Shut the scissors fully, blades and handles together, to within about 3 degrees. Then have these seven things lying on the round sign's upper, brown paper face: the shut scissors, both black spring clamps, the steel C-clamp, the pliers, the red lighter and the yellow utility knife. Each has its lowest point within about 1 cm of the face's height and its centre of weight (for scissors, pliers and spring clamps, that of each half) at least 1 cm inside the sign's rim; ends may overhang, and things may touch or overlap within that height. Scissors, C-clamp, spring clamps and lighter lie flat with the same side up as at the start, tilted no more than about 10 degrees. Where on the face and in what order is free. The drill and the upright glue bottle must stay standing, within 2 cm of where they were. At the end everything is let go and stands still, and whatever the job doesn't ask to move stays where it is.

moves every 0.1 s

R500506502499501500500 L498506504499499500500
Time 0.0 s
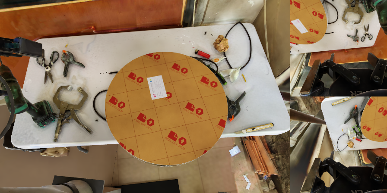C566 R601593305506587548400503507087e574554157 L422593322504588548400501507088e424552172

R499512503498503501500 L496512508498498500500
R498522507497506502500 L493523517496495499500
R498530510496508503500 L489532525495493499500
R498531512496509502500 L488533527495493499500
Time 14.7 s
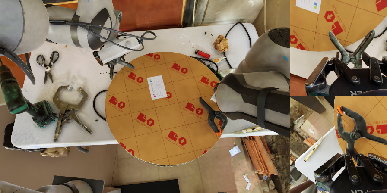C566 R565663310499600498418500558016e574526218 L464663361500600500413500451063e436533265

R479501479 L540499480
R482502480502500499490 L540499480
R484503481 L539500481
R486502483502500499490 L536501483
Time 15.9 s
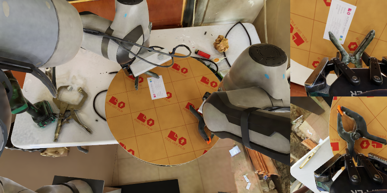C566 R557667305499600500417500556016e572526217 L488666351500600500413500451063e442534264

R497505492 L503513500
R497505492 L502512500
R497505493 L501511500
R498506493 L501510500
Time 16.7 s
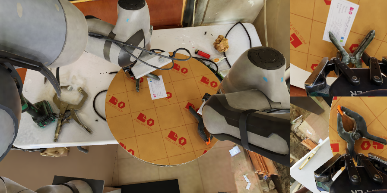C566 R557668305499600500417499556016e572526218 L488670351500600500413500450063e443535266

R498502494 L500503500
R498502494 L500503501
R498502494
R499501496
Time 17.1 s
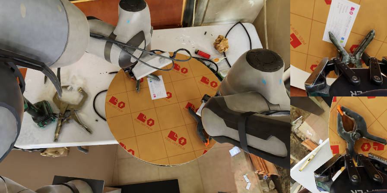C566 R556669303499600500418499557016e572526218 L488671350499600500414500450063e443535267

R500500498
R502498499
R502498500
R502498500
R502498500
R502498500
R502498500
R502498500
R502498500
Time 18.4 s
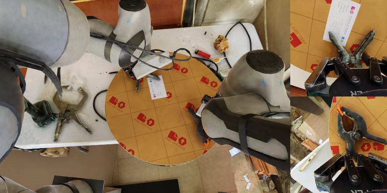C566 R556668303499600501418499557016e572526217 L488671351499600500414500449063e443535267

hold
hold
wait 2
R501500499500500499520 L500500499499500500514
R500500499500500500520 L500500499499500500514
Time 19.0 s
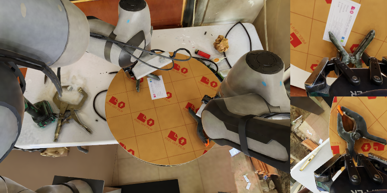C566 R556668303500600501418499557020e572526217 L488671351499600500414500449065e443535267

R500500499500500500520 L500500499499500500514
R500500500500500500511 L500500499499500500509
hold
hold
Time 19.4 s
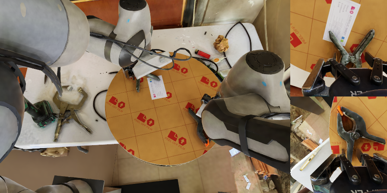C566 R556668303500600501418499557036e572526217 L488670351499600500414499449077e443535267

hold
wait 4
R500496500 L500492500
R500492500 L500484500
R501486500499501500500 L490474502500502499500
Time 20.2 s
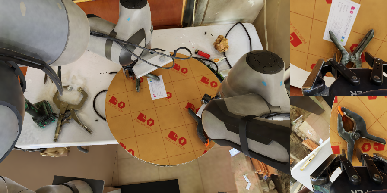C566 R556668303500600500418500557036e572526216 L488670351499600499414499450077e443535267

R501481500500502500500 L480465504499503499500
R501482501 L477466502499503499500
R501480502500504501500 L467475504499503499500
R502479502500505501500 L460487504500503498500
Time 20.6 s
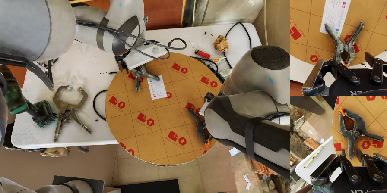C566 R558664302501600501418501558036e572526211 L483663354498600498412498452077e441534264

R502477502500506501500 L455496505499503498500
R500481502500505501500 L463500501499502498500
R503485502500506501500 L463502500499502498500
R507489502500508502500 L463503501499503498500
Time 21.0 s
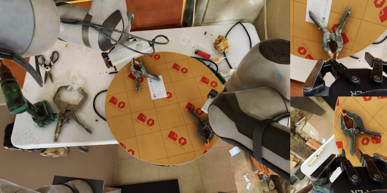C566 R559659302502600501421501561036e573527205 L471663357499600497411498454077e438533265

R511491501500509502500 L458504502499504498500
R510494501500508502500 L466504501499503498500
R513497501500508501500 L465505503499503498500
R517499500500510501500 L464506504499503498500
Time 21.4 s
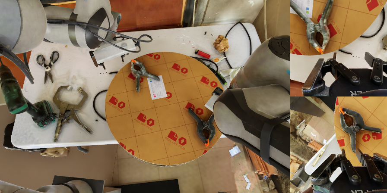C566 R562657302501600501426500567036e573528203 L458664360499600496409497458077e435533266

R520500499499511501500 L459508506499503498500
R518500499499509501500 L467507504499502498500
R520504499500508501500 L466508506499502498500
R522508499500509501500 L465508508499503498500
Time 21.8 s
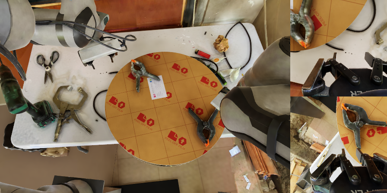C566 R567657301501600500432501573036e573528202 L447666361499600494408497460077e433534267

R525512498500510501500 L461508511499504498500
R521510501501508500500 L469507510500503498500
R522512502502508500500 L467507511500503498500
R523514503502509500500 L465508511499503498500
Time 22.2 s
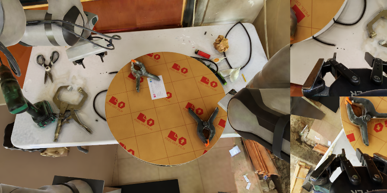C566 R572660299500600500438501578036e572528203 L436668364499600494407497463077e431535270

R526516503501510500500 L460508513499503498500
R522514503501508500500 L468507510499502498500
R523516504500508500500 L467507511499502498500
R524518504500508500500 L466507511499503497500
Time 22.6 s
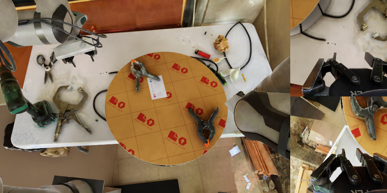C566 R578662298500600501444500583036e572527203 L424670367500600493406497466077e428537274

R527521504500509500500 L461508512499504497500
R522519505500507500500 L468507510499503498500
R523520504499508500500 L466507511499502498511
R524520504499509500500 L465508511499503498511
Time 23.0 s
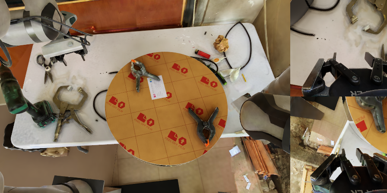C566 R583665298500600501450499586036e572527206 L414672369500600492405497468077e426539277

R527521504499510500500 L460508513499503498511
R523519504499508500500 L468507511499502498500
R523519504499508500500 L466507511499502498500
R524520504500508500500 L465508512499503498500
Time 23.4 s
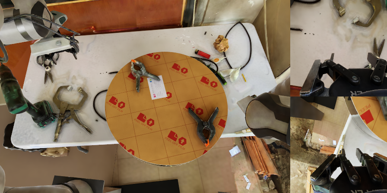C566 R589669297500600500457500590036e573526211 L403673372500600490404497471088e422542281

R527521503500509500500 L460508513499504498500
R523519503500507500500 L468507511499503498500
R522519502499507500500 L466508512499502497500
R522519503499507500500 L464508513499503497500
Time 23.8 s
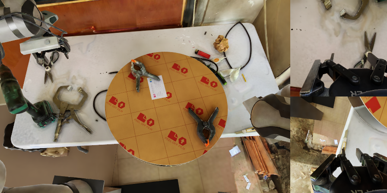C566 R595672296500600501464500593036e574526216 L392675375500599489403497474088e419546285

R524519503500508500500 L459509514499503497500
R520517504500507500500 L467507512499502498500
R518516504500506500500 L469507511500502498500
R516514504499505500500 L474507511
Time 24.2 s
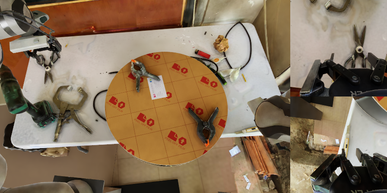C566 R600675296501600501470500595036e576526220 L380677378501599487403498477088e414551290

R514513505500505500500 L476506510500502498500
R514512506500504500500 L478505508
R513511506500503501500 L480504507500502498500
R511511506 L485503506
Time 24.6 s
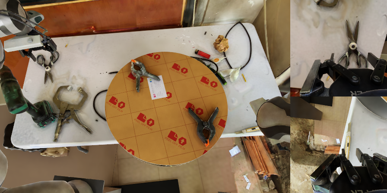C566 R601677295501600501473500596036e577526222 L374679380501599487402498479088e412554292

R511510506500503501500 L488503505
R512510507 L489502505
R512510507500503500500 L490502504
R512511507 L489502504500501498500
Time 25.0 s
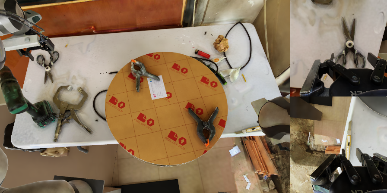C566 R603677295501600501475499597036e578526223 L371679381500599486402498480088e410556293

R512511507 L489502504
R511511507499502500500 L491502503
R510510507 L494502502
R508509507 L496502501
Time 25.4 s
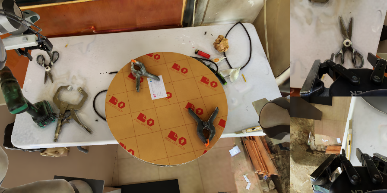C566 R604678295501600500476500597036e579526224 L369680381501599486402498481088e409557294

R507508507 L498501501
R507508507
R506508506
R503507504
